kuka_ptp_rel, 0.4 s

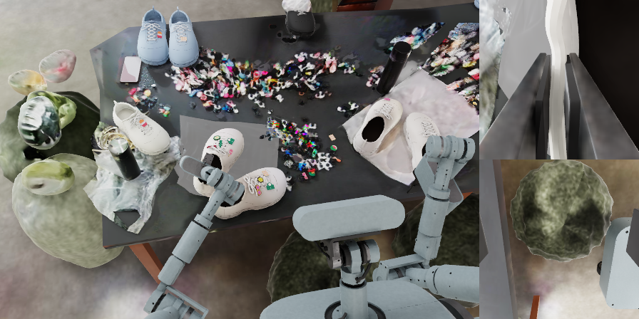R joints -22 107 -89 120 -28 -141 -108, 394 -417 148, -3 -3 -100, -100 -3 3, 88. L joints -158 -98 129 -83 21 84 -8, 673 225 58, 57 15 -81, -38 -83 -42, 7. Camera 4 190 1244, 50 -8 -86, -16 -99 0

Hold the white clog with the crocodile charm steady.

L: PTP_REL {A1 -0.47, A2 0.12, A3 -0.12, A4 -0.44, A5 -0.30, A6 0.62, A7 0.50}
L: GRIP(0.0)
